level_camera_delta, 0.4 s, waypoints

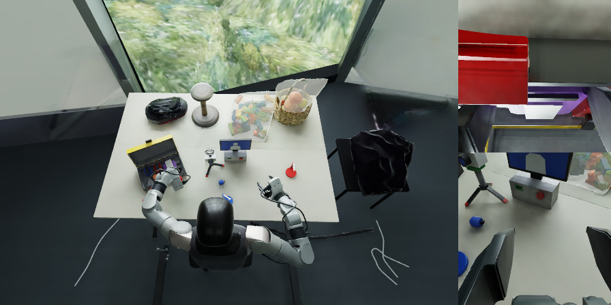R 155 1041 412, -45 35 82, 88 1 48, 58. L -304 1174 511, -22 87 44, -90 -1 -43, 68. Camera 1193, 0 88 47, 100 0 0

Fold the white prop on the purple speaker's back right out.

R500500500500500500501 L500473501500500500459
